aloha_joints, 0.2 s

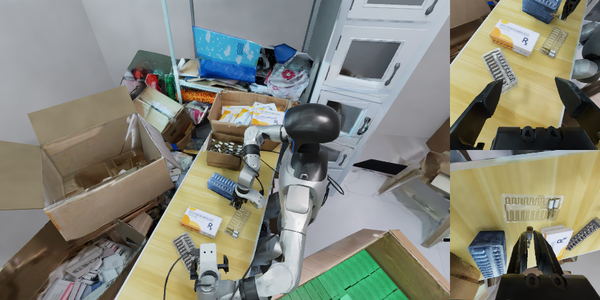R joints -75 -18 86 -19 -27 25 73, 183 55 81, 9 16 -98, 16 97 18, 9. L joints 1 78 -2 27 -36 -15 -83, 214 285 115, 24 -68 -69, -94 -35 2, 82. Camera 92 515 920, 21 -65 -74, -95 -31 0
[0.010, 1.355, -0.039, 0.466, -0.628, -0.264, -1.444, 0.99, -1.306, -0.319, 1.494, -0.325, -0.468, 0.436, 1.280, 0.11]

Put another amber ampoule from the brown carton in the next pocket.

[0.010, 1.355, -0.039, 0.466, -0.628, -0.264, -1.444, 1.00, -1.278, -0.076, 1.555, -0.137, -0.525, 0.532, 1.240, 0.03]
